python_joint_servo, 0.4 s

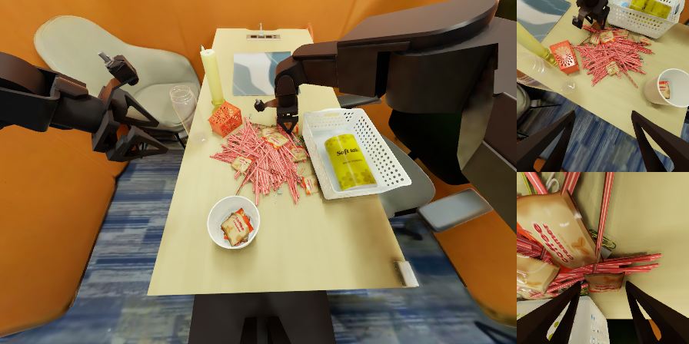R joints -82 6 116 -39 -83 48 70, 670 -101 22, -6 -22 -97, 99 -12 -3, 65. L joints 67 -75 -73 119 82 -18 -50, 464 226 187, 29 -55 -79, -88 -47 1, 82. Torso joints 120. Base. Camera 221 24 444, 51 -2 -86, -2 -100 1
right.servo_j([-1.434, 0.102, 2.023, -0.674, -1.440, 0.834, 1.227])
right.gripper.move(0.065)
left.servo_j([1.174, -1.304, -1.280, 2.082, 1.432, -0.315, -0.875])
left.gripper.move(0.082)
torso.move(0.120)
base.move(0.000, 0.000, 0.000)

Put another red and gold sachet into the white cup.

right.servo_j([-1.424, 0.098, 2.025, -0.662, -1.429, 0.832, 1.216])
right.gripper.move(0.066)
base.move(0.000, 0.000, 0.001)
